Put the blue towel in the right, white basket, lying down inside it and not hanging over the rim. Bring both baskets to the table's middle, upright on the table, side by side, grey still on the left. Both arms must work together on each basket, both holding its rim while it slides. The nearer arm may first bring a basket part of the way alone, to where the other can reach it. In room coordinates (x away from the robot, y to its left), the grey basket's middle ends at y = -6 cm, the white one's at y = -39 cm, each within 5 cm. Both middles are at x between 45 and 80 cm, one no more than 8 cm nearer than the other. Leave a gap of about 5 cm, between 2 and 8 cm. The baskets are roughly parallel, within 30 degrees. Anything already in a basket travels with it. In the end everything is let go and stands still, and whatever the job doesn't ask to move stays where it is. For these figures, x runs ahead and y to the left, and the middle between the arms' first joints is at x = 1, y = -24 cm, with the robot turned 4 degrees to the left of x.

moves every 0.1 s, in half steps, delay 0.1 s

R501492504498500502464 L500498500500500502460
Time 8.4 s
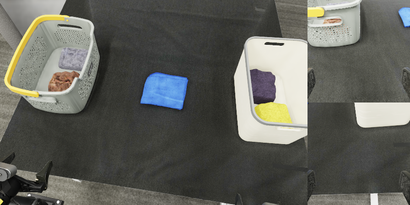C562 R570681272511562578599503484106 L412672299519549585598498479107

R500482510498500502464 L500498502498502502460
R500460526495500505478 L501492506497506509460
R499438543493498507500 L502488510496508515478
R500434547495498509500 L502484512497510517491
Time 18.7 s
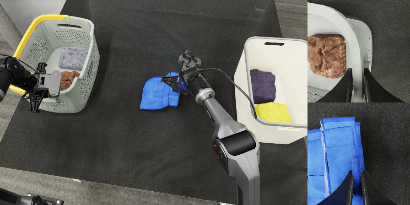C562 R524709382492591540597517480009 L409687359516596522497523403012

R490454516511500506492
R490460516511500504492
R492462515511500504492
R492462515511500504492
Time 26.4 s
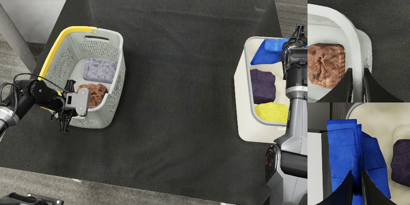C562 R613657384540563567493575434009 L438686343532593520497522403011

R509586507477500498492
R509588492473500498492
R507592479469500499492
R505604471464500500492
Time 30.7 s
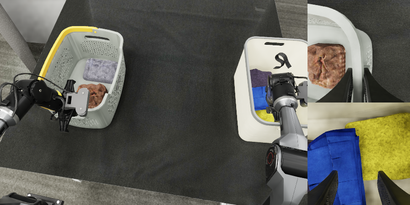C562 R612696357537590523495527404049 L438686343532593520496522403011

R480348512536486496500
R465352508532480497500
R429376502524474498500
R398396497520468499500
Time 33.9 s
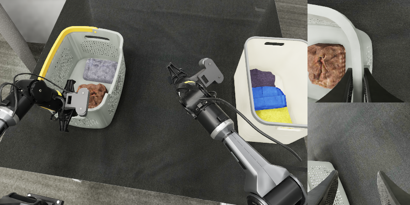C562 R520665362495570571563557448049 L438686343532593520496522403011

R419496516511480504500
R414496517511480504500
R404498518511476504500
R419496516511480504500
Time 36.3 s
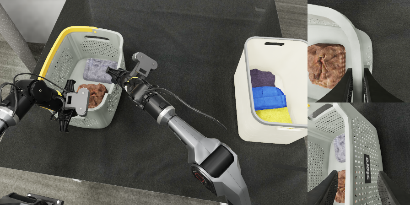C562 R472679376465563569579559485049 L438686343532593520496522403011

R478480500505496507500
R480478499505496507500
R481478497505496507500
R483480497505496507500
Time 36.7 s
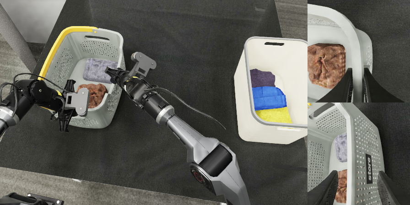C562 R471679376465563569579560486049 L438686343532593520496522403011

R483480497505496507500
R485482496503496506500
R489488498
R496490499
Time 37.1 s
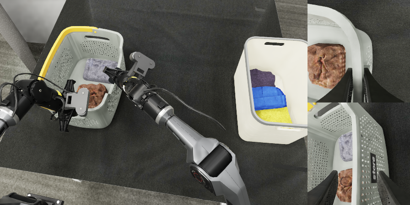C562 R469678376462561569578562488049 L438686343532593520496522403011

R500494500
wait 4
R496502501
R492508503
R483522505497502496500
R473540507493502495500
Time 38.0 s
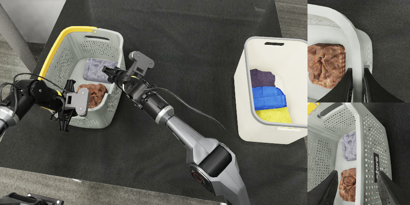C562 R468677376461560570577563489049 L438686343532593520496522403011

R470556505491502493500
R474566504488502490500
R482556501490502491500
R488544500490500491500
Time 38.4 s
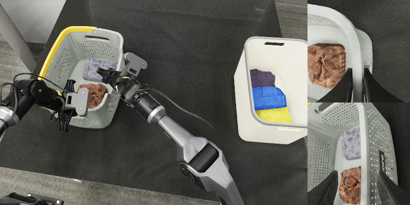C562 R463683378463563568579561487049 L438686343532593520496522403011

R496530499493500495500
R500522498495500495500
R501518496495502497460
R504518497497502496460
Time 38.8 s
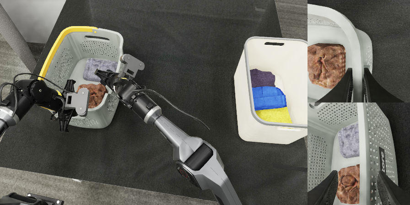C562 R462685378463564567579560487041 L438686343532593520496522403011

R504518497495502497466
R497512496498500498485
R495510495498500498488
R497508496498500498488
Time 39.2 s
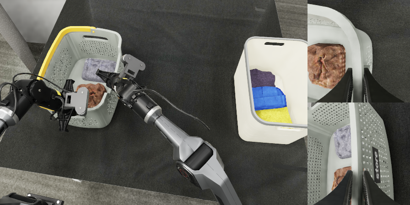C562 R463686378464565567580559486013 L437686343531593521498522403011

R497508496498500498488
R505506495497500494490 L510500498500504498491
R512504496496500488490 L516498497499504496491
R530504495494502475490 L532496497498504490491
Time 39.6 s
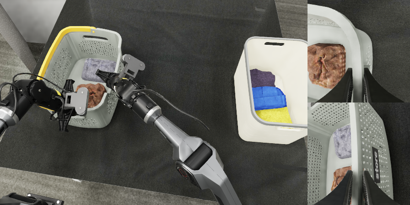C562 R463686378465566567580558486012 L437686343531593521497522403011

R547502492490502463490 L548494496497506484491
R567502491488504455490 L568492495496506478491
R584506490485504450490 L580492495498508476491
R593512488486504454490 L590496491498506478490
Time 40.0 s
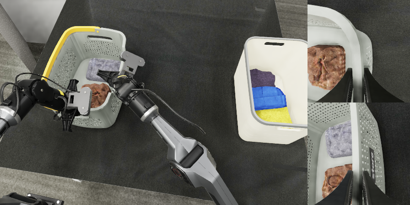C562 R468684377477572565589543484011 L442686343536591520497522403012

R595516488487504458490 L596498490497506480490
R596520490489504469491 L600498489495504483490
R594518490490504479491 L594498490495502485490
R574514494494504489492 L576496493496500487490
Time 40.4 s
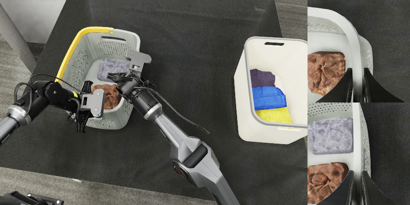C562 R480685375492579561596523483009 L455686341543589518494522403012

R562514496495504493492 L564496495498498488490
R554514495497504494492 L556496497498498490490
R550514496 L552496495498498490490
R546512496 L546494498498498490491
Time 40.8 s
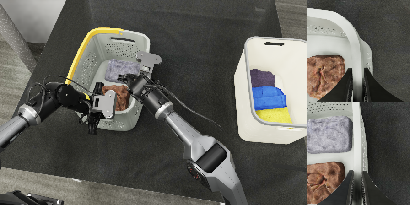C562 R489685374495579560597519483009 L463686340546587517493522403012

R538512500 L538494500499498492490
R536510500 L535494500499498492491
R535510500 L535492500499496492490
R534510498 L533492501499498492490
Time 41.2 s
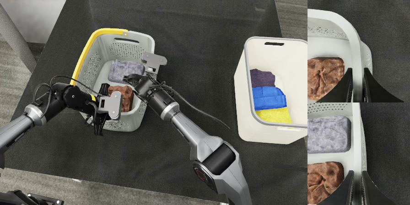C562 R493686373495580560597519482009 L468687339547587516493522403012

R534508498 L533492501499498494490
R528508499 L527492502499498494491
R524508500 L521492503499496494491
R520508501 L517492503501496494491
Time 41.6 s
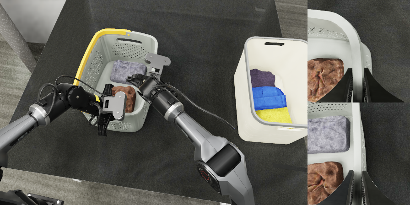C562 R495686373496580560597519482009 L471687339547587515493521402011

R518506501498504500540 L515492504501498494540
R516506501498504500540 L513492504501498494540
R514504502498504500531 L508496501497496496530
R515500504500502500511 L498514486490496502510
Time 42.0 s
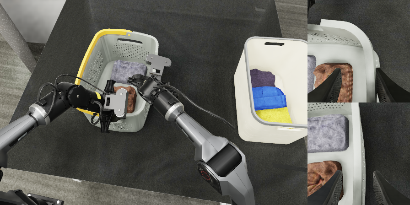C562 R496687373496580560597518482043 L474683342551583521494528404045

R513498504 L493526481487498504500
R509496503 L491524483489500506500
R507492503 L491522483491502506500
R502492502 L494520487493502505500
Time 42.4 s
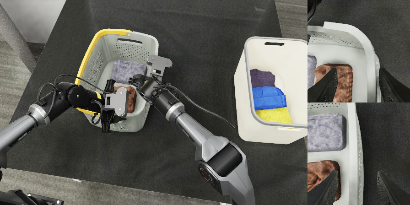C562 R497688373497581559597518481049 L474683341552583520496526403051

R500496502 L495514493494500503500
L497508496
L498506500
L498504500
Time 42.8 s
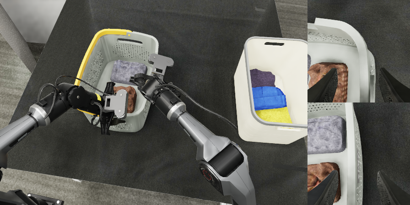C562 R498687373497580560596518481049 L473685340550585518495523403051

hold
hold
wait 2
R502484498 L500484498
R506468497 L501470494
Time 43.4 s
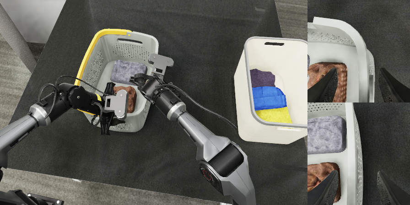C562 R498687373497580560596519481049 L473685340550585517495523403051

R522440488499492494500 L507444491497494496500
R537418480498484488500 L511418490498488490500
R555422466497476482500 L523418494495480485500
R566436458496470478500 L532430499495474481500
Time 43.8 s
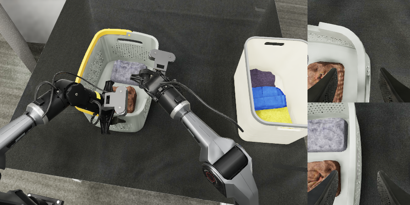C562 R500678371495580559598516486049 L474679338551584516501518402051

R557464464494474479500 L531450503495476485500
R560482459494474477500 L537458506495474483500
R565490453492470475500 L547458512495472481500
R557494456492474479500 L543464515497474482500
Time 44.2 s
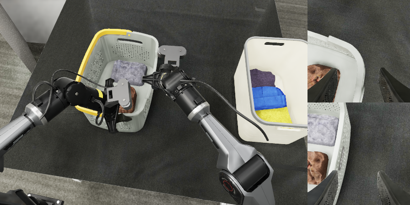C562 R509670365494581558600506501049 L479673337555581518516510402051

R560490458494470479500 L548470518497474480500
R564490457496468478500 L552474522497472480500
R557492462497472480500 L548476520497474482500
R558490462499470480500 L550476522497472480500
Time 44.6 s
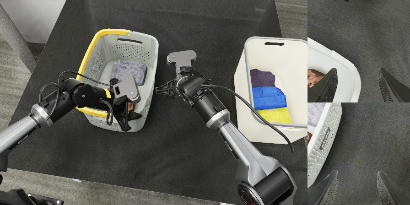C562 R520668357494584554598495517049 L486671338559578522532502405051

R562492459496468478500 L554476521496470478500
R555494462497472480500 L550476520499474482500
R558496462497470480500 L552476522499472480500
R564498459496468478500 L554474521496470478500
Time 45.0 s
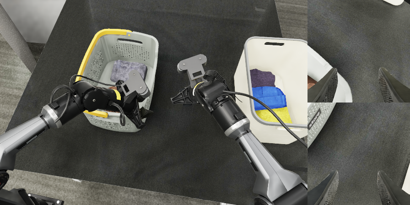C562 R529666351495585552593486533049 L494670339562574527546494411051

R557498464497470480500 L548474520499474480500
R559498464497470480500 L550474522497474480500
R564498459496468478500 L554474521496472478500
R557500464495472481500 L550476520499474480500
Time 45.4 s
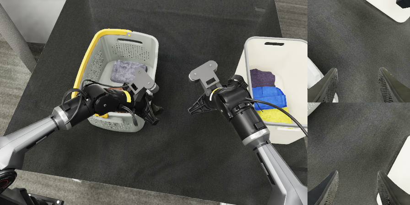C562 R540665345495586550585477547049 L501670341563571532559484421051

R560500461495470481500 L552476520498474478500
R566502458494468479500 L556474521498472476500
R558506462493470481500 L552472518498476478500
R560506459492470479500 L554472517498474478500
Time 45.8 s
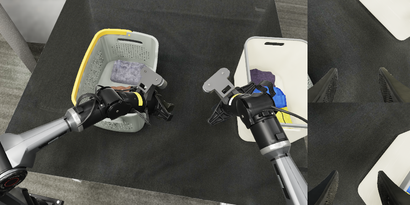C562 R552664338497587549571468562049 L510670343563567539570473434051

R566506458492468477500 L556472519498472478500
R558506462493472481500 L551472516498476478500
R561506463493468481500 L553472515498476476500
R566508460490466479500 L557472515498474476500
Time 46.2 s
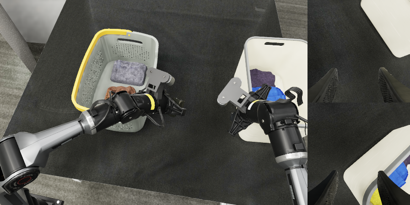C562 R563664333499588547557462572049 L517671345561565546577464448051

R557508464491470481500 L553470513498476478500
R559508466493468481500 L555470513498476478500
R565508465493468481500 L555472513496474478500
R557508468493470483500 L546476510497478480500
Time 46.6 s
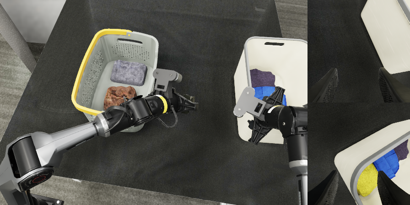C562 R573664328501589546542458580049 L525670347560561552580455460051

R554510471491470483500 L544480509497478482500
R549510476491474485500 L540480509497480484500
R545508476492476487500 L538478508497482484500
R537508480494478491500 L534478507500484486500
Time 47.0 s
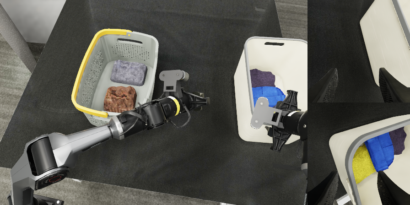C562 R584664324504590544526456586049 L532670348557559557580446475051

R520508486495484495500 L523478504502490489500
R515506491495486497500 L519478503503494491500
R513508492496488499500 L517478503503494493500
R515508491494490499500 L517476503503494493500
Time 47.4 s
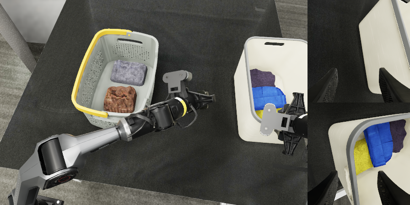C562 R589665322505590544516456588049 L536670349556558560579442482051

R513508494494490499500 L516476501505494493500
R513508494494490499500 L516478501505496493500
R513508496496490499500 L516478501505496493500
R513508496496490499500 L517478503505496495500
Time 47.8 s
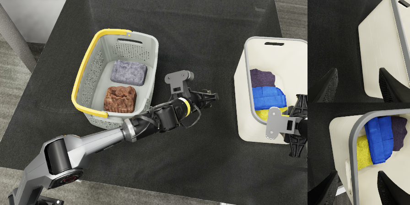C562 R592665321505590544511456589049 L538670349555557561578439487051

R508508499494492501500 L512476502505498495500
R502508500494496503500 L508476501506500497500
R498508500494498503500 L506476499506502497500
R496508501 L506476499506502497500
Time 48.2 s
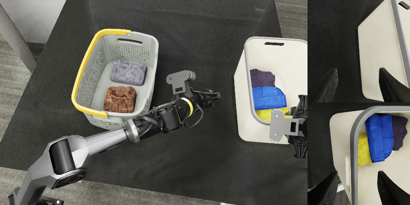C562 R594665320506590544507456589049 L539670350554557562578438489051

R496508501497498505500 L506478499508502497500
R496508501497498505500 L506478499508502499500
R496508501 L504480499506502499500
R498506500 L504484499
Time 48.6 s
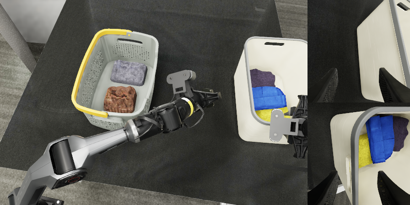C562 R594665320504590543508457590049 L539669350554556563578438488051

L500492500
hold
hold
hold
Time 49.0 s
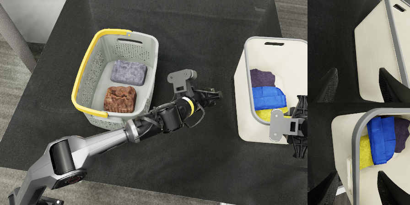C562 R594666320504591542508457590049 L540668350555555563577438487051

R501506504496500501500
R501512506492500503500
R500528510487498506500
R500540514481498507500
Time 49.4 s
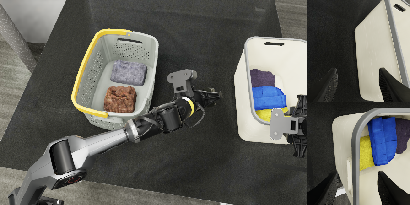C562 R594667321502591540508460591049 L540668350555555563578438486051

R501550516477496510500
R501554518475496510500
R501548516477498510500
R500542512479498508500
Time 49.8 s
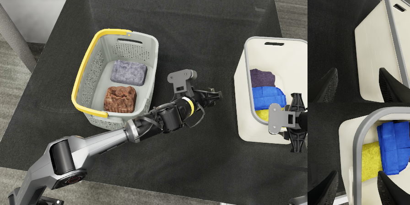C562 R594675324495595529509471595049 L540668350555555563578438486051

R499526506487500504500
R498514502492500501500
R500506500496500499460
R500502500498500498460
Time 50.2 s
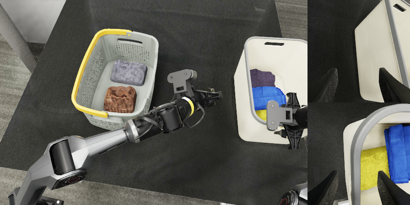C562 R595679326492597523509478597042 L540668350555555563578438486051

R500500498498500498466
R500500498498500498485
R500500500500500498492
R500498502500500498492
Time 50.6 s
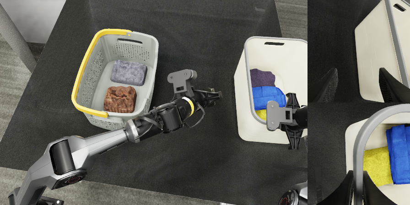C562 R594679325492597521509479597009 L540668350555555563578438486051

R500498502500500498492
hold
R500496500
R496492501
R494490499
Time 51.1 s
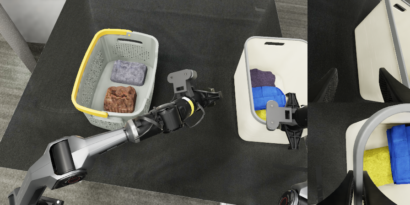C562 R594679325492598521509480598009 L540668350555555563578438486051

R477488496501500504492
R462488492503500506492
R439488486504502510492
R417490479502502514492
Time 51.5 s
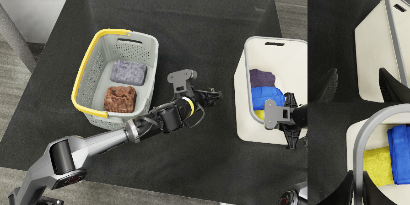C562 R592679325492598520511481598009 L540668350555555563578438486051

R407490479505502515492
R403490480505502517492
R401490480505502519492
R404490484505502519492
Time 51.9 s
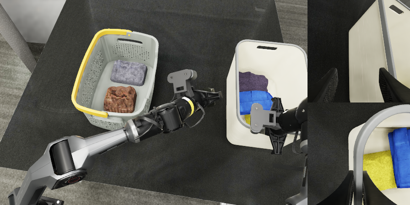C562 R578679320486597518514484598009 L540668350555555563578438486051

R427490490507502515492
R436488494508502513492
R442488495508502513492
R444488495508502513492
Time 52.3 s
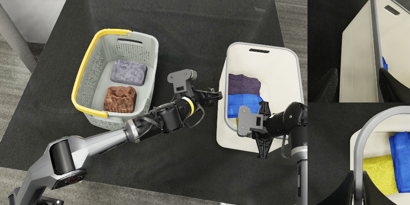C562 R569679318482597517517486598009 L540668350555555563578438486051

R449488496508500513492
R461488498508500511492
R465488500508500509492
R466488502510500509492
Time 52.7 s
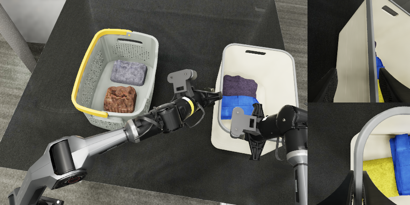C562 R565679317479596517518486597008 L540668350555555563578438486051

R465488500510500509492
R465488500510500509492
R465486500508500509492
R465486500508498509492
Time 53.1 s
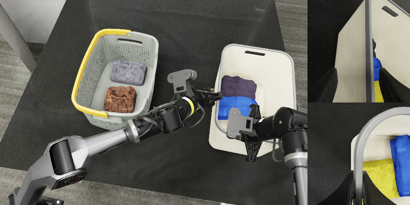C562 R562680317478596518520486597008 L540668350555555563578438486051

R472486501510496509492
R476486500509494507492
R478486500509494507492
R478486500509494507492
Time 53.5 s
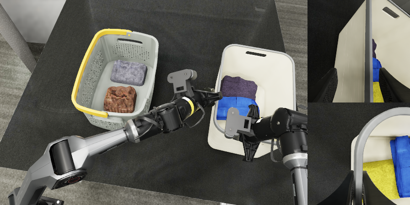C562 R561680316478596518521486597008 L540668350555555563578438486051

R480486501509494507492
R482486503509494507492
R487486504509496505492
R491488508507498503492
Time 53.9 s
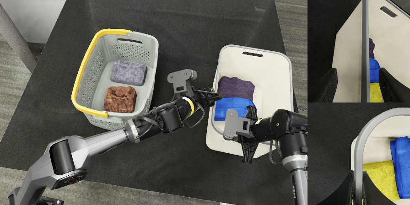C562 R559680316476595518520486597008 L540668350555555563578438486051

R497490509506500501492
R501492508
R503492508
R505494507
